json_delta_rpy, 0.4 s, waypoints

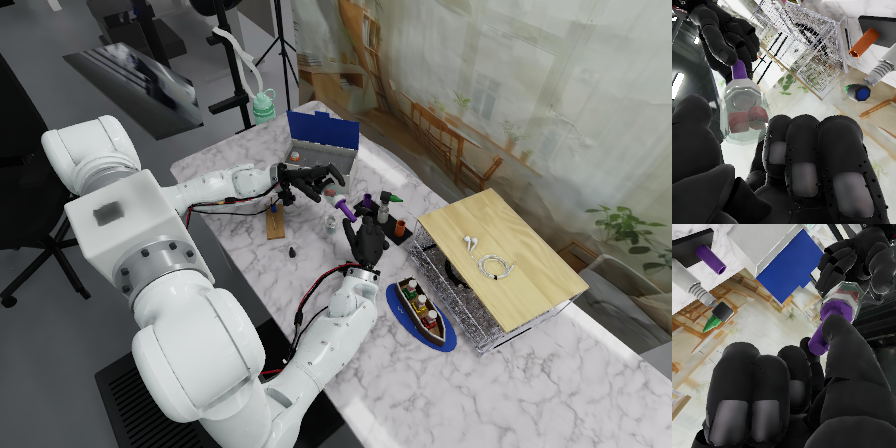R 429 3 224, 0 98 22, -98 4 -17, 13, tips 8 -129 190, 20 -144 183, 11 -119 114, 15 -111 103, 21 -115 96. L 429 93 229, -3 -99 -10, 98 -4 17, 60, tips -49 119 204, -38 186 204, -11 118 119, -7 114 105, 2 117 92. Camera 42 -428 964, 37 47 -80, 79 -61 0

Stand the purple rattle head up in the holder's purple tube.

{"right": {"position": {"x": 0.3, "y": -0.4, "z": 0.0}, "rotation": {"roll": 0.1, "pitch": 0.0, "yaw": -0.1}, "grip": 0.00, "thumb": {"thumb_x": 0.1, "thumb_y": 0.1, "thumb_z": 0.0}, "ring": {"ring_x": -0.2, "ring_y": -0.1, "ring_z": -0.2}, "little": {"little_x": -0.1, "little_y": 0.0, "little_z": -0.1}}, "left": {"position": {"x": 0.5, "y": -1.2, "z": 0.5}, "rotation": {"roll": -0.3, "pitch": -0.4, "yaw": 0.2}, "grip": 0.20, "thumb": {"thumb_x": 13.3, "thumb_y": 10.0, "thumb_z": -0.8}, "index": {"index_x": 11.2, "index_y": -14.0, "index_z": -1.2}, "little": {"little_x": -0.1, "little_y": 0.1, "little_z": -0.1}}}
